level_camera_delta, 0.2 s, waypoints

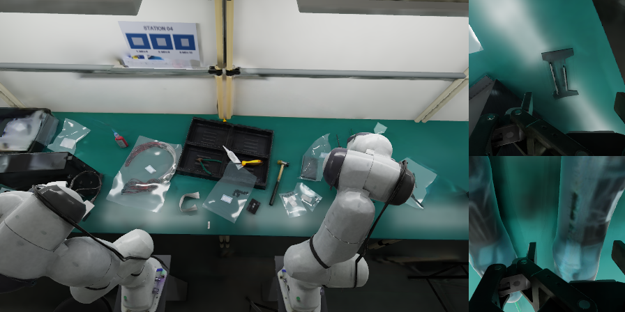R 611 1148 578, 0 92 40, -100 0 0, 82. L -685 1098 341, -22 97 15, -55 0 -84, 88. Camera 1189, 2 87 50, 100 -2 0

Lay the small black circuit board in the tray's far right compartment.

R495432495498501500499 L500500500500500500501
